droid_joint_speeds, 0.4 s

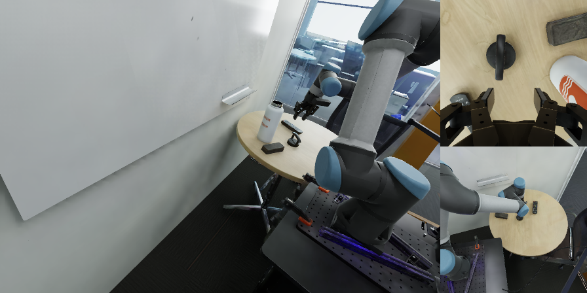R joints -245 -60 102 -138 -83 153, 502 416 173, 5 15 -99, -80 60 5, 50. Camera -681 169 625, 71 42 -56, 61 -77 20

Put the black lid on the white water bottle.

[0.00, 0.01, -0.01, 0.01, -0.01, 0.00, 0.41]
